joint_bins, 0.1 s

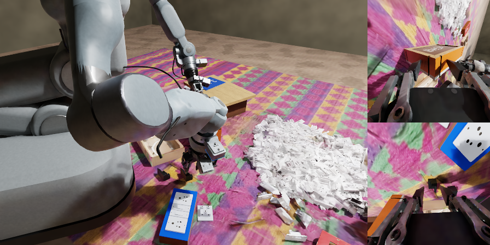R joints -63 43 -14 98 157 18 53, 241 -167 59, -4 33 -94, -99 -13 -1, 43. L joints -13 -46 107 -75 -132 25 26, 394 130 140, 0 -71 -70, -1 -70 71, 64. Camera -5 -793 663, 28 81 -51, 95 -32 0

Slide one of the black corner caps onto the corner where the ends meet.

128 128 128 128 128 128 128 110 128 128 128 128 128 128 128 145
